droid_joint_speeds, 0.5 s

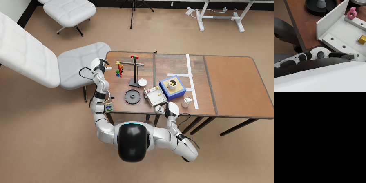R joints 39 -61 19 -38 4 33 -23, 268 -178 33, 34 69 -64, 91 -42 2, 35, tips -20 110 171, -21 157 175, -20 111 95, -39 113 88, -57 125 83. L joints -44 32 -14 12 30 62 -33, 495 195 228, 47 -61 -64, 81 58 5, 23, tips 5 117 169, 5 152 171, 13 112 98, 34 115 95, 53 125 92. Camera -173 -20 1067, 49 1 -87, 4 -100 0

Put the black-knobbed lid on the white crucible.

[-0.05, 0.02, 0.05, 0.00, -0.02, 0.05, 0.00, 0.98, 0.002, 0.022, -0.009, 0.001, -0.022, -0.009, 0.000, 0.000, 0.000, 0.000, 0.000, 0.000, 0.000, 0.000, 0.000, 0.00, 0.00, 0.00, 0.00, 0.00, 0.00, 0.00, 0.75, 0.000, 0.000, 0.000, 0.000, 0.000, 0.000, 0.000, 0.000, 0.000, 0.000, 0.000, 0.000, 0.000, 0.000, 0.000]
